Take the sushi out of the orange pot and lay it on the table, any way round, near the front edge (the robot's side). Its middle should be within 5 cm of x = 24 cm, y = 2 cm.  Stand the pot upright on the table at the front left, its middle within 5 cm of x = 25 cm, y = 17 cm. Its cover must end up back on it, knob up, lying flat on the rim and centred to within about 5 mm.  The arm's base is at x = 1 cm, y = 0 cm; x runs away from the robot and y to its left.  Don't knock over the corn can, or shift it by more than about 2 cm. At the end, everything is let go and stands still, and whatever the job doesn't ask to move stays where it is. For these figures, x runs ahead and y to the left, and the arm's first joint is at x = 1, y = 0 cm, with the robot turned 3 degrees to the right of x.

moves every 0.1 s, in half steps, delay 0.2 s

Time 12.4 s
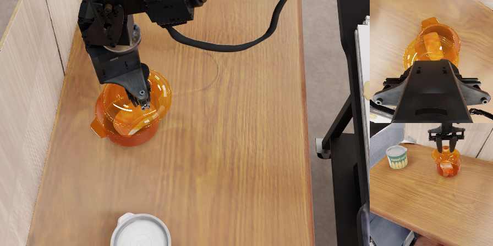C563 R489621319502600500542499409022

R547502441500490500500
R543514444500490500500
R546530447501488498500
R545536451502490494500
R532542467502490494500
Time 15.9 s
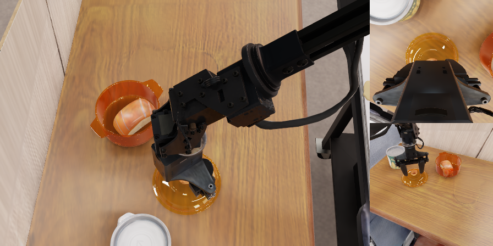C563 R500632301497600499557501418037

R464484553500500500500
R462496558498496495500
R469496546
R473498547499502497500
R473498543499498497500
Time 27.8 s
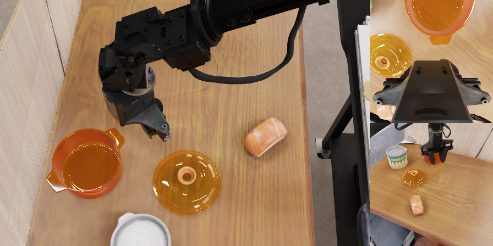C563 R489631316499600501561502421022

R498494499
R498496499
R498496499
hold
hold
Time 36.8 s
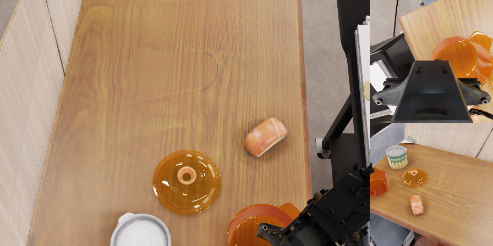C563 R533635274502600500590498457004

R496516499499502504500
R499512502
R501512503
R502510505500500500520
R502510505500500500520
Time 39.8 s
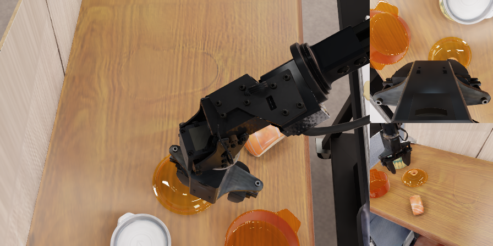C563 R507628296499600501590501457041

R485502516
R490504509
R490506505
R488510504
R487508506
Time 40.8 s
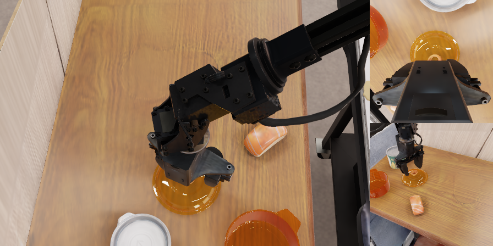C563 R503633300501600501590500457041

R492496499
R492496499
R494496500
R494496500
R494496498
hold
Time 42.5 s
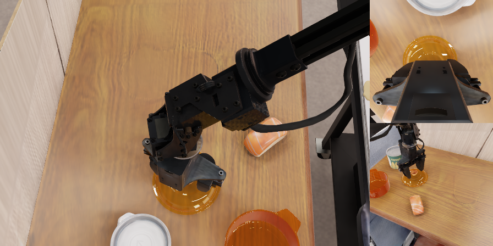C563 R501637300499600500590500456039

R506504500501500498488
R506504500501500498488
R504502500501500498488
R503502499500500500488
R502502501500500500488
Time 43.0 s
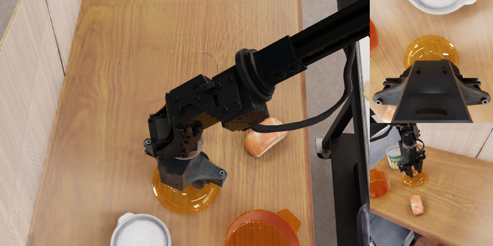C563 R502638300500600500590500456023

R502502501500500500494
R500500500500500500494
R494478500500500504494
R486456499499500508504
R496438500499500502500
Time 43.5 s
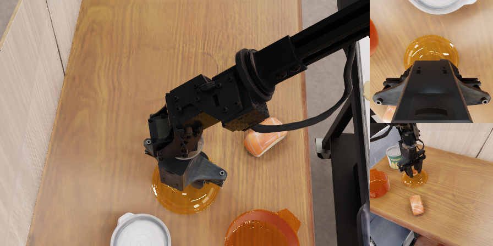C563 R502638300500600500590500456022

R504418501501500498500
R497440501
R494470500
R498488499
R498492499
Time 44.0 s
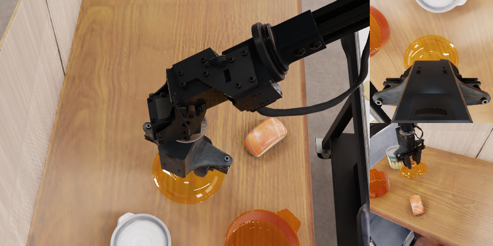C563 R503628301500600500590500456022

R498492499
R498490499
R497492501
R497494501
hold
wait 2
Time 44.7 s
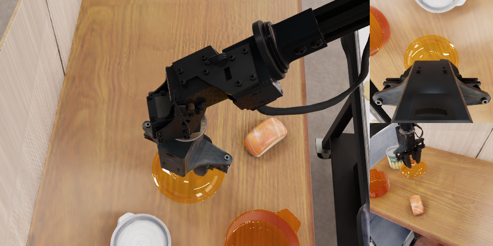C563 R503627301500600500590500456022

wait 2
R521494478499500497500
R542486458
R532486463
R541496456501494498500
R551502451
R551502451503496499500
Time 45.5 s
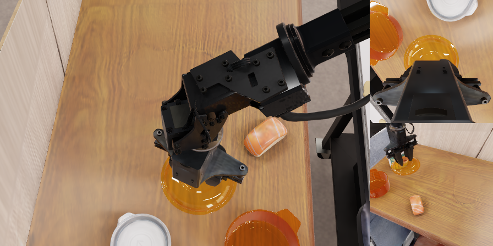C563 R509624294500600499589500455022

R546500447
R543502450
R536504456
R523506475
R519506479
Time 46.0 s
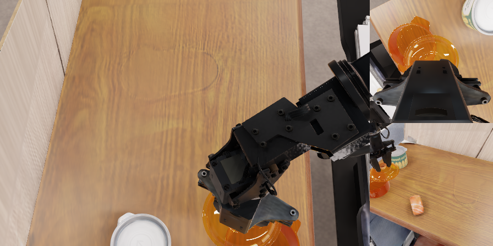C563 R519623283502600499589498455022

R519508479
R519508479
R517508485
R511506487
R507512492
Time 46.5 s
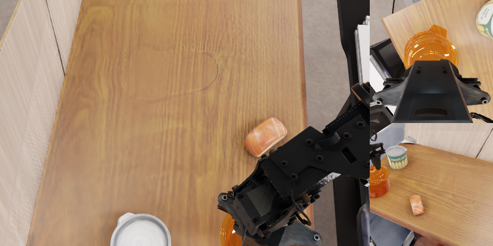C563 R523624278502600499590498456022

R503516497
R504520501
R502520501
R504516501
R502512501
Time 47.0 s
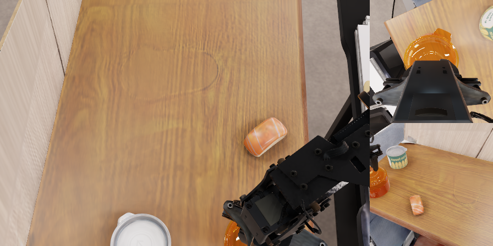C563 R523625277500600498590499456022

R504512501
R502510501
R502510501
R502510501
R504508501
R503504499
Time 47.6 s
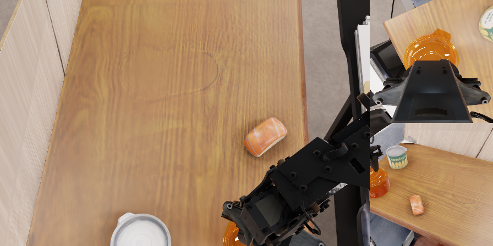C563 R523626277500600499590499456022

hold
hold
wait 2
R500504500
R502508501
R502510501501500498500
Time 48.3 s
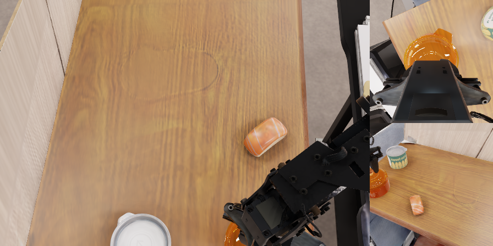C563 R523627277500600499590500457022

R502512501
R500510500
R498506499
hold
hold
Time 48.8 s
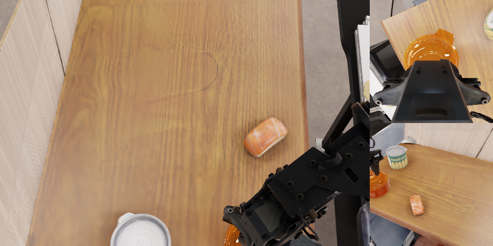C563 R523629277501600500590499457022

hold
hold
R500502500500500500516
R500500500499500502516
R500502500500500500511
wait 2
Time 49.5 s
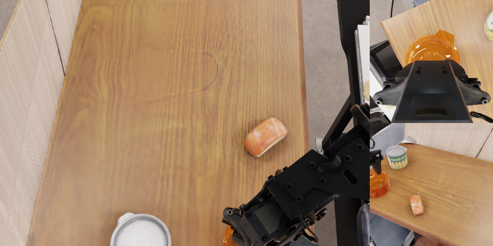C563 R523629277500600499590499457037

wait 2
R491470496498500506500
R484440492494500510500
R483422515496502509500
R482408536497502507500
R494420554498502499500
R501432565500504494500
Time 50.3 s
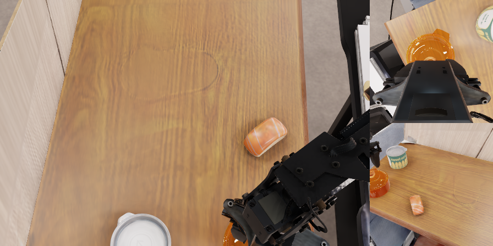C563 R522619279498600499590501457037

R501458541500504496500
R494478515
R499490502
R499492502
R499492502
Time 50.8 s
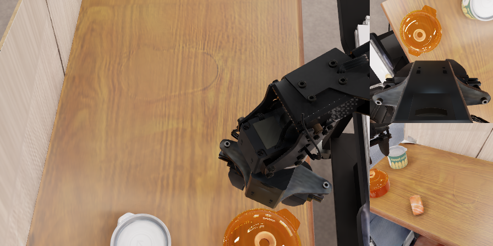C563 R522611287501600501590500456037

R500492500
R500494500
R500494500
hold
hold
hold
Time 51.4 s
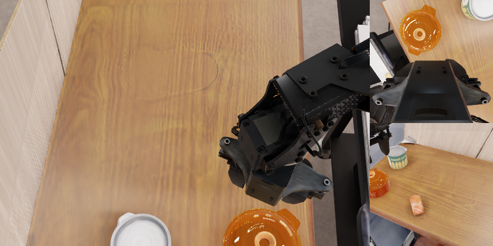C563 R522610288500600500590500456037

hold
hold
hold
hold
hold
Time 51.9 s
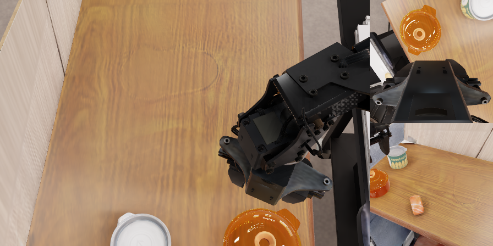C563 R522610288500600500590500456037

hold
hold
hold
hold
hold
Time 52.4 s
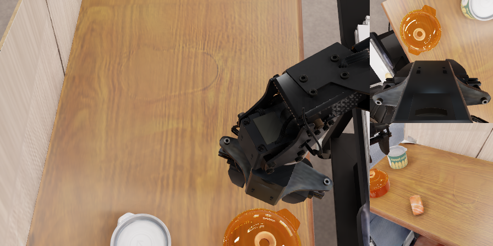C563 R522610288500600500590500456037

hold
hold
hold
hold
hold
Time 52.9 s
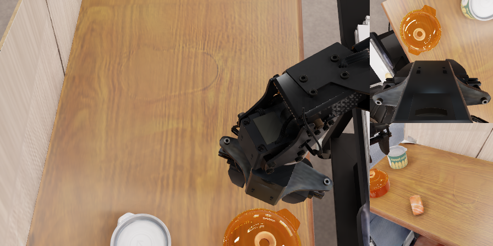C563 R522610288500600500590500456037

done
